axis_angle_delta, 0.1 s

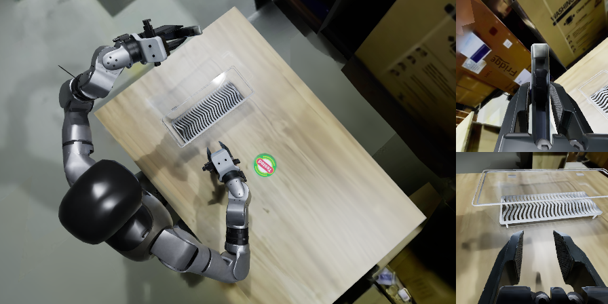R 261 -52 73, 44 81 -39, 89 -46 5, 34. L 401 125 337, 88 -39 -28, -47 -62 -63, 21. Camera 148 -177 1027, 13 9 -99, 57 -82 0

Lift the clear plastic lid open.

right position: -0.6 0.5 -0.4; rotation: 0.52 0.82 0.23 2.3; gripper: 3.5
left position: 0.5 0.1 0.2; rotation: 0.26 -0.11 0.96 1.2; gripper: 0.0
